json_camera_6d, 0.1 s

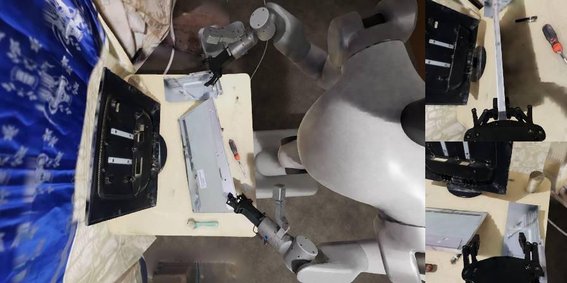R -32 -263 671, -75 41 52, -35 -91 22, 70. L 75 203 629, -64 -45 62, 70 -2 71, 12. Camera 839, 0 -20 -98
{"right": {"position": [-0.032, -0.263, 0.671], "rotation": [-0.561, 0.022, -0.828, -0.354, -0.910, 0.215], "gripper": 0.070}, "left": {"position": [0.075, 0.203, 0.629], "rotation": [0.307, -0.894, -0.325, 0.703, -0.016, 0.711], "gripper": 0.012}}

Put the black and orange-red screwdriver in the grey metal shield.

{"right": {"position": [-0.032, -0.263, 0.671], "rotation": [-0.561, 0.022, -0.828, -0.354, -0.910, 0.216], "gripper": 0.070}, "left": {"position": [0.051, 0.205, 0.608], "rotation": [0.257, -0.897, -0.359, 0.766, -0.037, 0.641], "gripper": 0.000}}
